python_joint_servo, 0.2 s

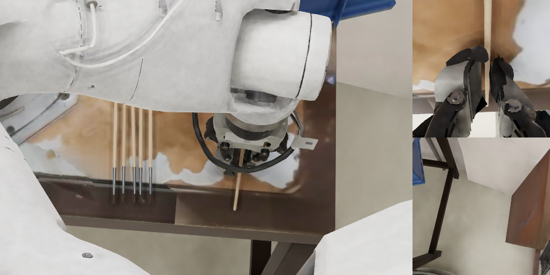R joints -67 -41 79 -135 -50 30 75, 455 -237 298, 81 13 -57, 17 -99 1, 120. L joints 11 -55 16 -100 -23 56 -40, 328 132 12, 0 0 -100, -8 -100 0, 3. Camera -16 200 845, 40 -3 -92, 7 -100 6
right.servo_j([-1.165, -0.719, 1.385, -2.364, -0.878, 0.531, 1.314])
right.gripper.move(0.120)
left.servo_j([0.199, -0.966, 0.281, -1.744, -0.396, 0.975, -0.702])
left.gripper.move(0.003)

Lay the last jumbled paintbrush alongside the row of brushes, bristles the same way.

left.servo_j([0.196, -0.962, 0.283, -1.748, -0.395, 0.975, -0.703])
left.gripper.move(0.000)
